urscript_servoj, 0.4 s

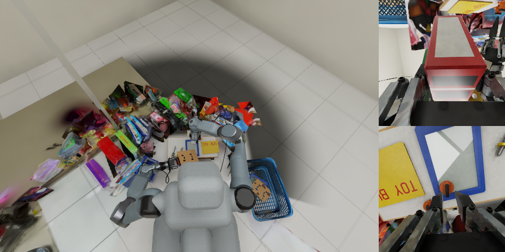R joints -158 -86 80 56 -1 26 -49, 540 -25 188, 0 0 -100, 17 99 0, 21. L joints 72 -52 -10 -83 151 24 -58, 348 72 267, 28 -96 -10, 96 28 -1, 50. Camera -85 35 1647, 47 -1 -88, -3 -100 -1
servoj([-2.7567, -1.4953, 1.4002, 0.9798, -0.0253, 0.4573, -0.8574]) # right
rq_move(201) # right
servoj([1.2558, -0.9069, -0.1829, -1.4566, 2.6298, 0.4228, -1.0056]) # left
rq_move(129) # left

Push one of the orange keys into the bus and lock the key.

servoj([-2.7881, -1.5084, 1.3909, 0.9416, -0.0400, 0.4632, -0.8405]) # right
rq_move(203) # right
rq_move(233) # left
